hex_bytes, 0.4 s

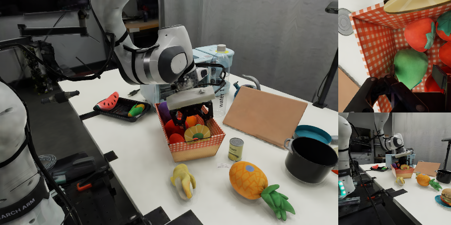R 76 436 639, 22 98 -1, -98 22 0, 66. Camera 497, -2 50 87, 100 4 0

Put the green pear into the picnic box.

8017FA800800800800421
